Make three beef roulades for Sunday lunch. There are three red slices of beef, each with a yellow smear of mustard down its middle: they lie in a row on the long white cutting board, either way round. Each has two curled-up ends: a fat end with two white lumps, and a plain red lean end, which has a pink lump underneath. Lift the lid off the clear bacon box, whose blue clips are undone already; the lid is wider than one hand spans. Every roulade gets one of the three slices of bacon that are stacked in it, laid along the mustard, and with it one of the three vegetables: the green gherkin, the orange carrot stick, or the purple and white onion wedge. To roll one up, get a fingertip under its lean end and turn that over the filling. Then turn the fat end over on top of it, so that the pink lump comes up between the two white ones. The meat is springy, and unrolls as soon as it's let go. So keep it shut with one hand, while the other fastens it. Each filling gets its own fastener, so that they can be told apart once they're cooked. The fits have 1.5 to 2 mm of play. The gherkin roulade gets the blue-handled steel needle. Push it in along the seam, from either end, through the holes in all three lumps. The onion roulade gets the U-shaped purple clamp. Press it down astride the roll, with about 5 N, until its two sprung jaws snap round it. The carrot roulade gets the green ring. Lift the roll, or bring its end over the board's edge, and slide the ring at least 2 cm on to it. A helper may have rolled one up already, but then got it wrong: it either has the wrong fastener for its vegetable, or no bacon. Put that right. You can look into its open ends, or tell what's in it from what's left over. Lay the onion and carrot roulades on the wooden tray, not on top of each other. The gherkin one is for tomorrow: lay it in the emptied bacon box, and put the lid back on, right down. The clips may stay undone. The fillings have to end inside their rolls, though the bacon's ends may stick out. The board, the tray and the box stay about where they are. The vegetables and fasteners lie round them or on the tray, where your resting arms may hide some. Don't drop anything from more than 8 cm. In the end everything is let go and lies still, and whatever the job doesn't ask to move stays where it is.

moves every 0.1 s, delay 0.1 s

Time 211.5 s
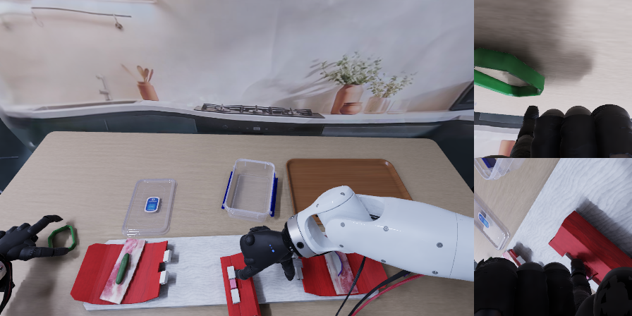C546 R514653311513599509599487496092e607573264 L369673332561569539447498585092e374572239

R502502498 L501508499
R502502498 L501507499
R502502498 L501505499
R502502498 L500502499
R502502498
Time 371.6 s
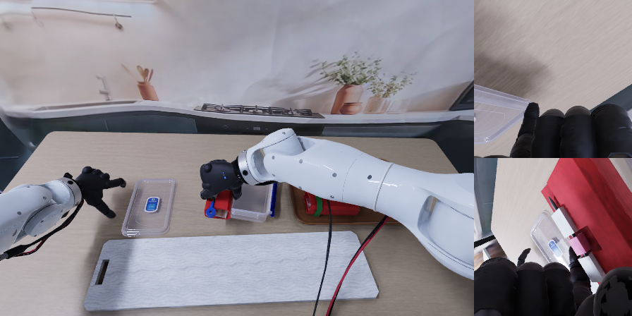C546 R489644359505597525599498488067e578575288 L399665363526596503503496600087e382576259

R532501522501503499490
R520502513
R517501512500502500490
R517501512499502500490
R520501514
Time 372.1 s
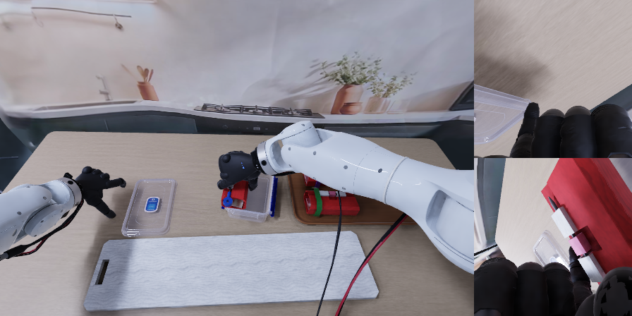C546 R502644367506597525599498484067e579573288 L399665363526596503503496600087e382576259

R513501509
R510501506
R509502506500501500490
R509501506
R507501505
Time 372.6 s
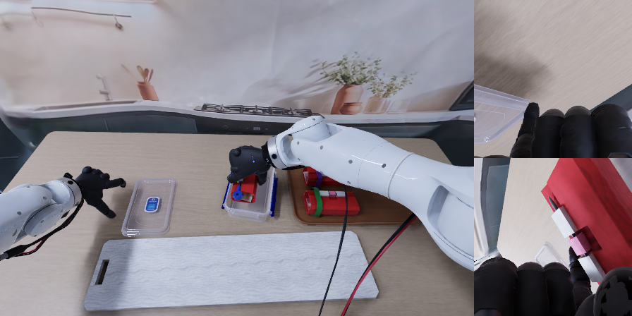C546 R507644371507597525598498482067e579572288 L399665363526596503503496600087e382576259

R507501505
R507501505500501499490
R506501504
R505501503
R503502502
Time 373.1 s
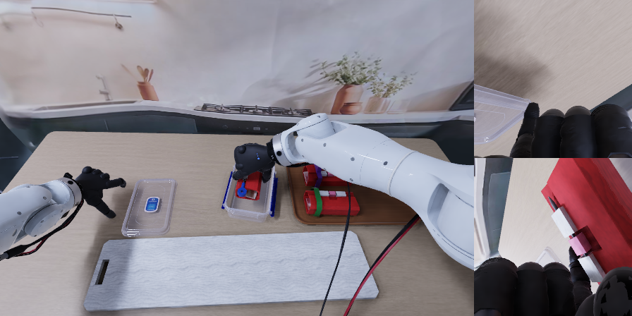C546 R511644373507597525598498481067e579572288 L399665363526596503503496600087e382576259

hold
hold
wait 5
R499508500500501500490
R499515500501502500490
R499524498
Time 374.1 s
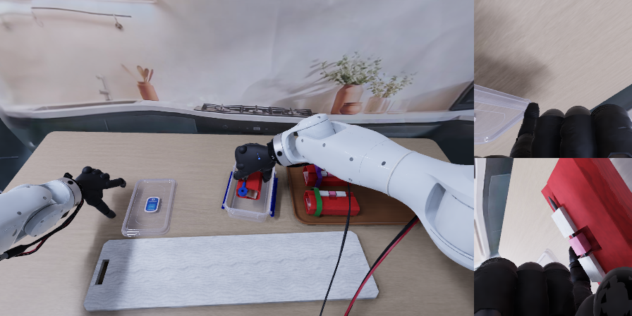C546 R510646374507596525598498480067e578572288 L399665363526596503503496600087e382576259

R500527498
R500527498
R501523498
R501519498
R500512499
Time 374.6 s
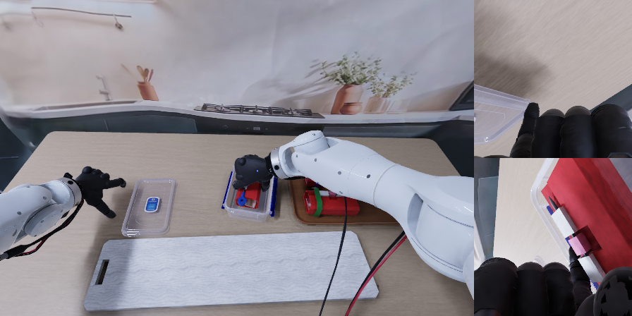C546 R510658374508596526598498479067e573577288 L399665363526596503503496600087e382576259

R500510499
R500509499
R500510499
R500510499
R500509499
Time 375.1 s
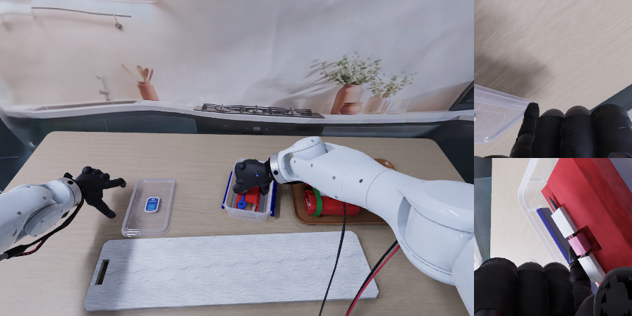C546 R510662374508596526598498479067e570579288 L399665363526596503503496600087e382576259

R501509499
R500508499
R500505499
R500503499
hold
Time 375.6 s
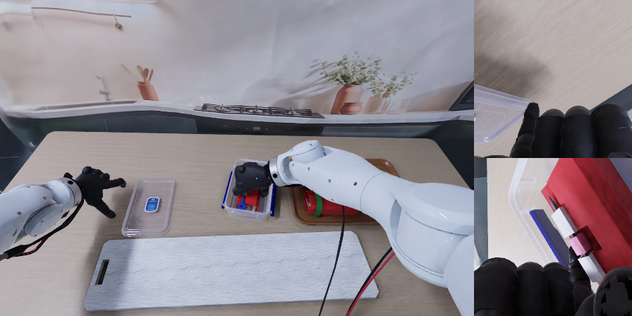C546 R510664374508596526598498479067e568581288 L399665363526596503503496600087e382576259

hold
hold
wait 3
R500499499499500500514
R500499499499500500512
R500496500500500500507
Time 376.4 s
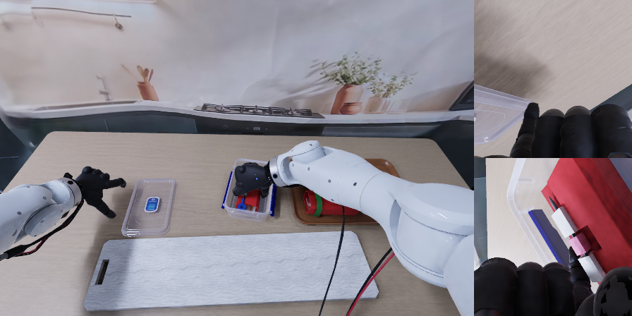C546 R510664373508596525598497479069e569581288 L399665363526596503503496600087e382576259

R500494501
R502490501
R502486501
R502472501
R502461501
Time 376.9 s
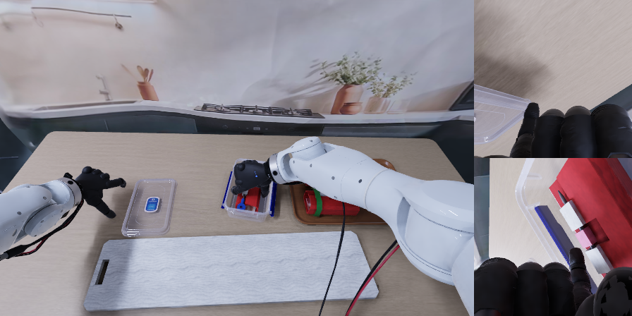C546 R510660373508597525598497480072e572578288 L399665363526596503503496600087e382576259

R502455503
R502456503
R501473502
R501489502
R502499501
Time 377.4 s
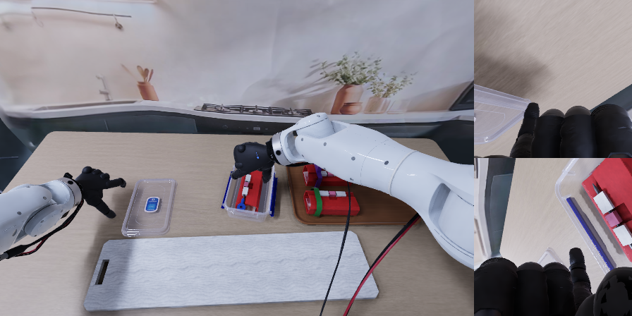C546 R510643373507596525598498480072e580572288 L399665363526596503503496600087e382576259

R503500501
R502500500
hold
R502500500
R503500501
R503500501
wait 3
R491501500498508503516
R481501499496514506516
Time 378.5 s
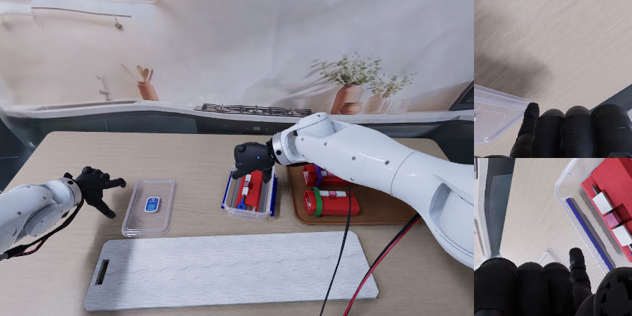C546 R510643374508597524597498474080e579573288 L399665363526596503503496600087e382576259

R473503494494515508508
R471503494494516508500
R470503494494516508500
R469503494495516509500
R469504493495516508500
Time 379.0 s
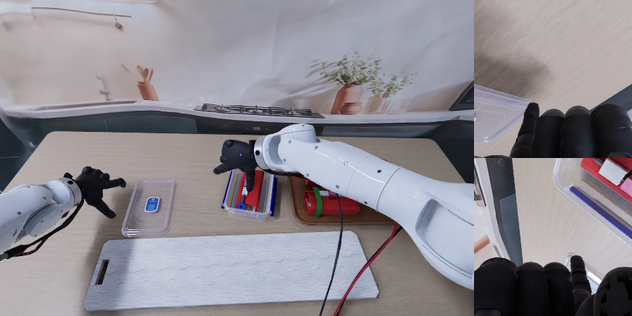C546 R498644373500599514584507446087e576580286 L399665363526596503503496600087e382576259

R469504492494516508500
R468504492494516509500
R470506492494516508500
R471510491494516508500
R471511491495516508500
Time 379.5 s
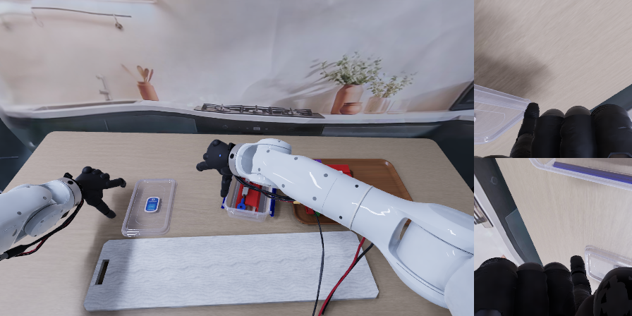C546 R485647371490599506562511422087e568589283 L399665363526596503503496600087e382576259

R472515491494516508500
R473517491494516508500
R475521491494517508500
R476524490494517508500
R478524490494515508500
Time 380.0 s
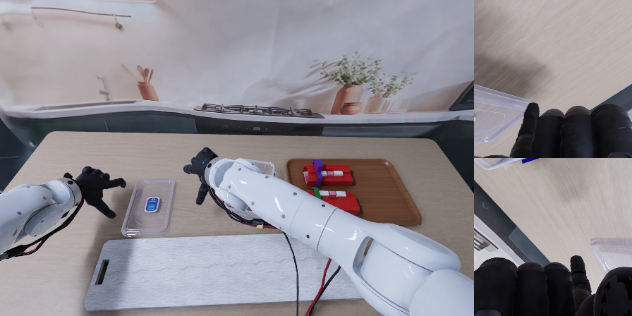C546 R473655369477597503534510407087e556596280 L399665363526596503503496600087e382576259

R481521491494513507500
R485517493495510505500
R490510495497506503500
R492508496498505502500
R492508497498505503500
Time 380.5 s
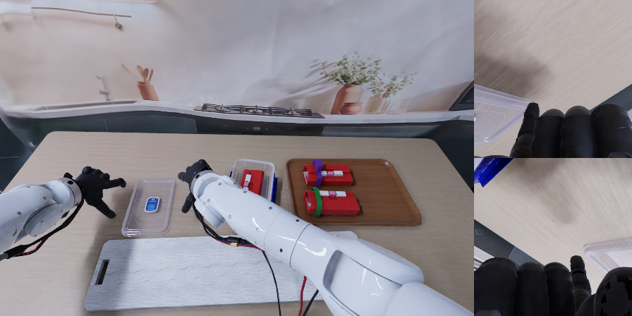C546 R468662366471596501519506402087e547600277 L399665363526596503503496600087e382576259

R491508496498505503500
R493507497499504502500
R493506497499504502500
R493506497498504502500
R493506497498504502500
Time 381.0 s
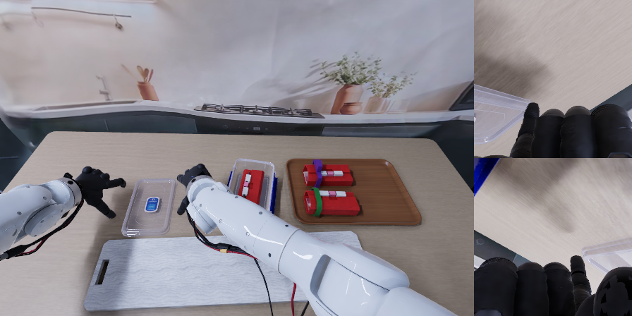C546 R465665365467595501511505401087e542601275 L399665363526596503503496600087e382576259

R494505497499503502500
R496503498
R498501498
R498500499
R498500499
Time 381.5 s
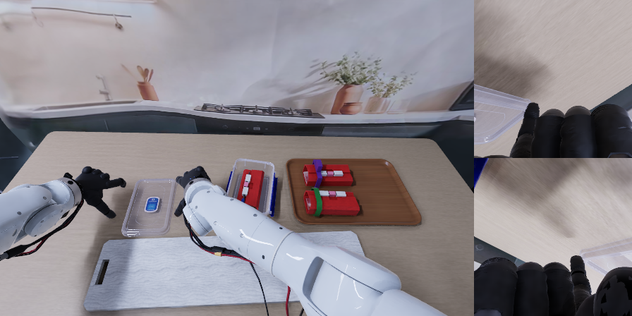C546 R463667365466594501507504400087e539601275 L399665363526596503503496600087e383576259

hold
R498499499
R498499499
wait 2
R497505499 L502506500
R496510499 L503511501
R497513499 L504515500
R497514499 L503515500
R496513499 L503514500
R496511499 L504512500
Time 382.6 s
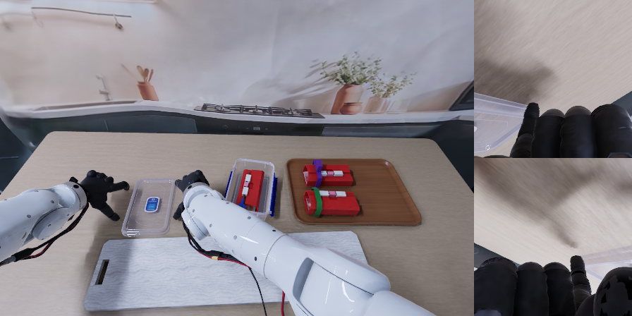C546 R461672365465594501507504400087e534600274 L400671364527596503503496600087e385579260

R495506500 L505508499
R494502501 L507504499
R493500501 L506501500
R494500500 L507501500
R494500500 L506501500
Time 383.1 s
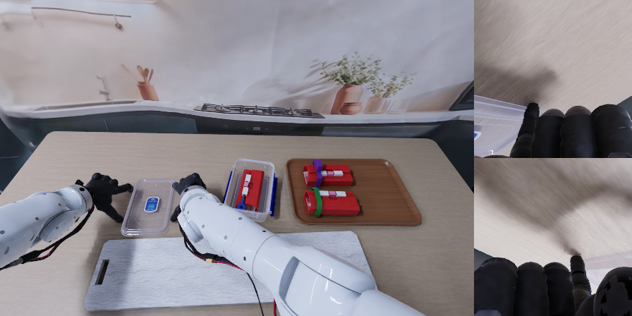C546 R459674365466594501507504400087e530598274 L402673364526596503503496600087e386580261

R493500499 L509501499
R494500498 L509501499
R495500497 L510501499
R495496497 L510497499
R495492497 L510493498
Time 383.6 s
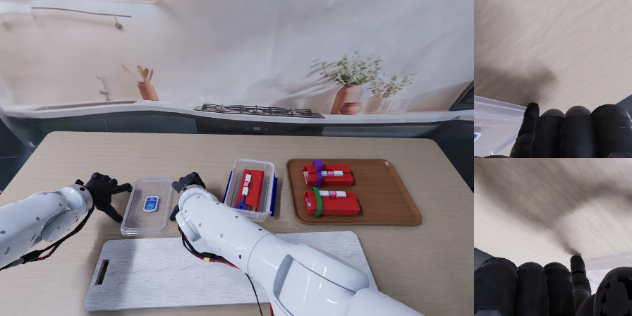C546 R459674365466594502506504400087e528597274 L401673364525597504501496600087e386580261

R495481498 L510482499
R494472499 L509473501
R494478500 L508479502
R494489500 L508491502
R495496499 L509498501
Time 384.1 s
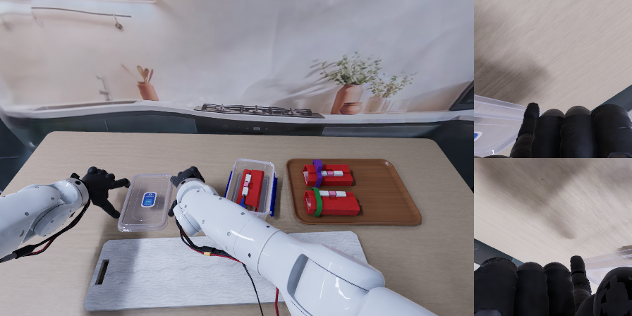C546 R459667365466594501506503400087e533599275 L402666364525597503502496600087e383576259

R495497498 L509498501
R495497498 L509498500
R495498499 L509499501
R495498499 L508499501
R495498498 L508499501
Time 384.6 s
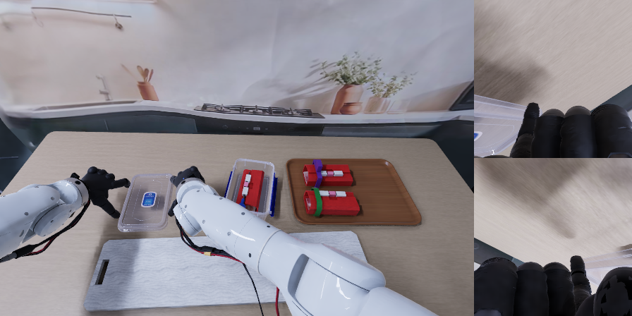C546 R459667365466594501506503400087e534599275 L402666363525597503502496600087e383576259

R494497498 L508498501
R494497498 L508498501
R494497498 L508499501
R494497498 L508499501
R495497498 L508498501
R495498499 L508498501
R496498499 L509498501
R496498499 L509498501
R496498499 L509498501
R509493498500501500500 L522493504501504498500
R522487497500504500500 L534488508501506498500
R530485498501505501500 L543484511501508498500
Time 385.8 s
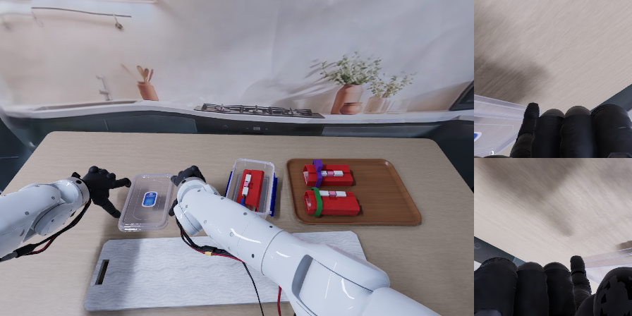C546 R463664364466594502503503400087e538600275 L405664364525597503504496600087e383576260

R532486498501505501500 L545483511501508498500
R520491498 L533488507501506498500
R520491499501503500500 L533487507501506498500
R525488498501504500500 L538486508501507498500
R520491499500503500500 L533488507501506498500
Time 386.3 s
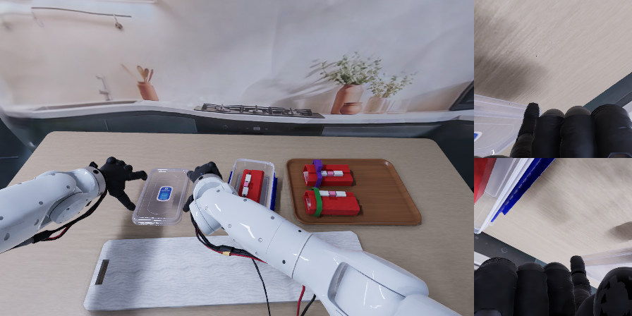C546 R474659363466594505497505400087e550603273 L417660368525597501512496599087e385576263

R520491499500503500500 L533488507501505498500
R525487498501505500500 L538486508501506498500
R520491500501504500500 L533487507501506498500
R521492500501503500500 L534488506501506498500
R527491499500503500500 L540488506501506499500
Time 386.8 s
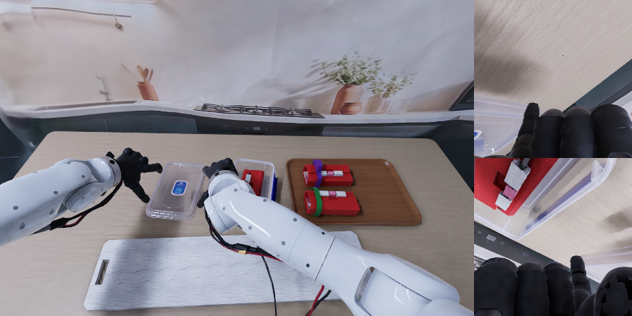C546 R485655363467594508490505401087e560604272 L428655371526597500518495598087e388576267

R522493500 L535490505501505498500
R522494502501502501500 L535492505501504498500
R528494501501502501500 L540493505500504498500
R537495503 L549493505501504498500
R537497504 L549494504501503498500
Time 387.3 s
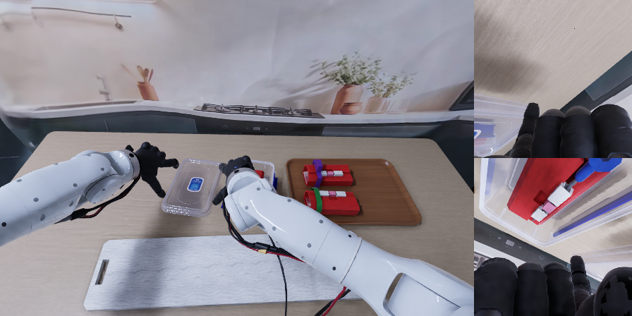C546 R499652363467594510486506401087e571603269 L444652374526597500522494597087e393577272

R537499505 L548496503500503498500
R538499505 L549496503
R537499504 L548497503
R537499504 L548497503
R537499504 L547497503
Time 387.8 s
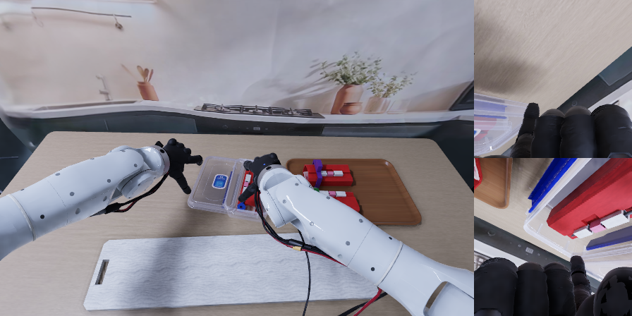C546 R516652365467594510486506401087e581602265 L460652376526597499523495597087e400580277

R535499505 L545497502
R523499503 L533497501
R518500502 L528498500
R516500502 L526499501
R517501502 L527499500e515507504
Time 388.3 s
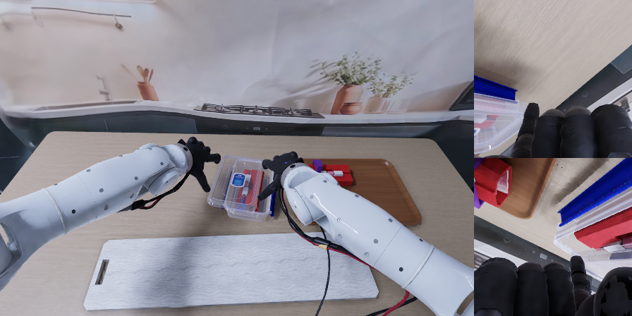C546 R530652366467594510486506401087e589599261 L475652377526596499524494597087e409582282

R514501502 L521499500e512507502
R511501502 L518500499
R510501502 L517501498
R509501501 L516500498
R509502501 L516500498
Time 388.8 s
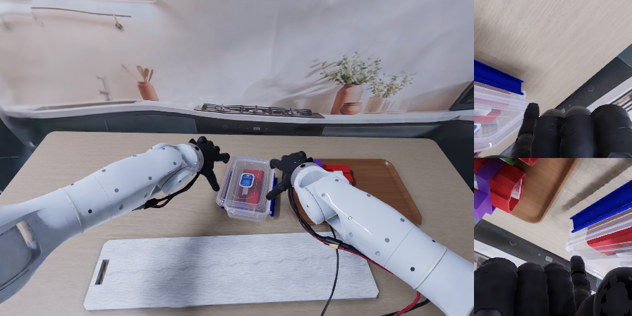C546 R535652367467594510486506401087e592598260 L480652378527596499524494597087e413584283

R509501501 L516500499
R509501501 L516500499
R506501501 L513500498
R503500501 L510499498
L508499498
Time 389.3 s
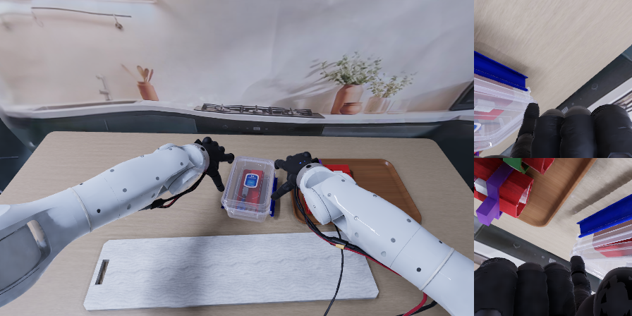C546 R538653367468594510486506401087e593598259 L483653378527596499524494597087e416585284

L508498498
L508498498
L507498498
L507499498
L508499498
L508498498
L507498498
L507498498
L507498498
L507498498
L507498498
L507499498
L506499498
L505499499
R499503499 L506501498
R500505498 L506503496
R500507498 L506506497
R499508498 L505508497
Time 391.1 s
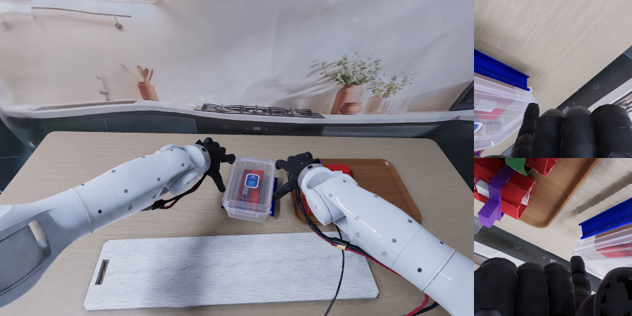C546 R539654367467594511486506401087e593598259 L484654378527596499524494597087e416585284

R498507498 L505506498
R496507498 L503506499
R496508498 L503507499
R496508498 L503507498
R496505498 L503505498
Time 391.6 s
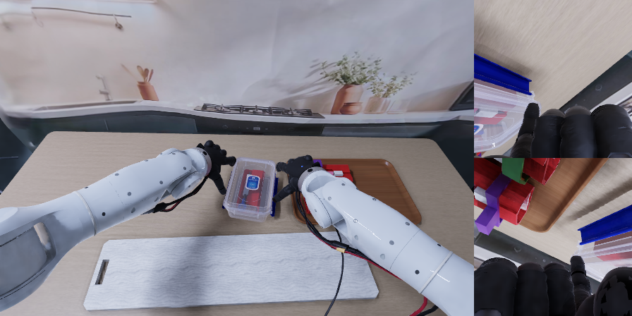C546 R539656367467594511485506401087e592599259 L484656378527596499524494597087e417586283

R496502499 L503503498
R496501499 L503502498
R496501498 L503502498
R496501498 L503502498
R496501499 L503502498
R496501499 L503502498
R496501498 L503502498
R496501498 L503502498
R496501499 L503502498
R496501499 L503502498
R496501498 L503502498
R496501498 L503502498
R494501499500497500500 L500502494500498500500
R492501500500495500500 L498502491500495500500
R492500501500494500500 L497502488500495500500
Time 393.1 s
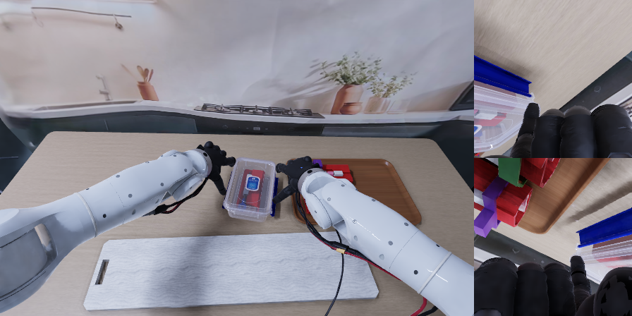C546 R539657367467594510487506401087e592599259 L484656377527596501522493597087e417586283

R492500501499493500500 L497502487499496500500
R493500500499496500500 L500503490
R494500501500497500500 L500502492499498499500
R493500501500496500500 L499502491500497499500
R492500500500495500500 L499502491500497500500
